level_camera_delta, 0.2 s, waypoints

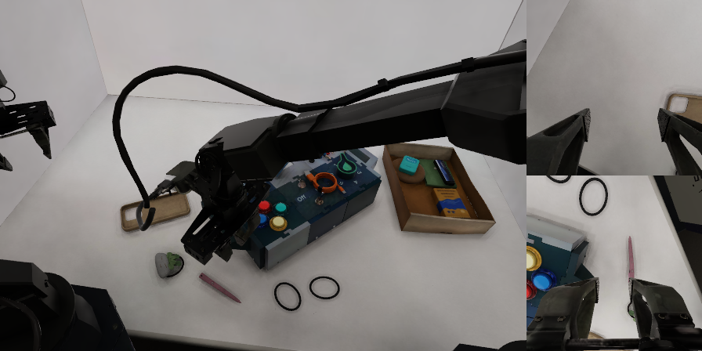R -51 466 280, 0 100 0, -60 0 -80, 32. L -433 406 431, -7 99 15, 89 -1 45, 59. Camera 586, 0 72 69, 100 0 0

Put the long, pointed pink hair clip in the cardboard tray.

R465546486499492498501 L500500500500500500499
